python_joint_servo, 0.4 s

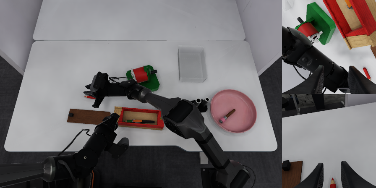R joints 47 148 -108 -78 -32 62, 367 237 84, 15 91 -39, 98 -19 -5, 22. L joints -73 74 -28 70 46 3, 204 106 174, 75 -20 -63, -44 56 -70, 30. Camera -4 -4 876, 41 0 -91, 0 -100 0
right.servo_j([0.823, 2.578, -1.880, -1.362, -0.553, 1.090])
right.gripper.move(0.022)
left.servo_j([-1.282, 1.284, -0.485, 1.230, 0.801, 0.049])
left.gripper.move(0.030)

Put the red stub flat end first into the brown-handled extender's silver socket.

right.servo_j([0.806, 2.497, -1.874, -1.241, -0.482, 1.170])
left.servo_j([-0.925, 1.298, -0.507, 1.026, 0.515, 0.355])
